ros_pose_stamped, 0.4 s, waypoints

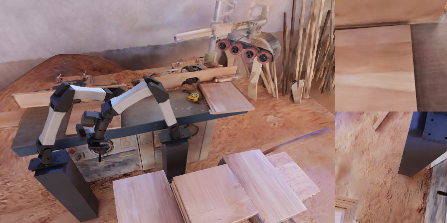R -57 60 109, -14 49 -86, 97 26 -1, 74. L 300 -16 21, 65 4 -76, -8 -99 -12, 73. Camera -708 -130 927, 70 -18 -69, -25 -97 0
right_pose: {position: {x: -0.0572, y: 0.0604, z: 0.1093}, orientation: {x: -0.586, y: -0.765, z: -0.159, w: 0.212}}
right_gripper: {position: 0.0736}
left_pose: {position: {x: 0.3002, y: -0.0160, z: 0.0210}, orientation: {x: -0.936, y: 0.061, z: -0.345, w: 0.043}}
left_gripper: {position: 0.0733}

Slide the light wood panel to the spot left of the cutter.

right_pose: {position: {x: -0.0582, y: 0.0693, z: 0.0927}, orientation: {x: -0.586, y: -0.767, z: -0.155, w: 0.210}}
right_gripper: {position: 0.0728}
left_pose: {position: {x: 0.2996, y: 0.0316, z: 0.0032}, orientation: {x: -0.943, y: 0.069, z: -0.317, w: 0.071}}
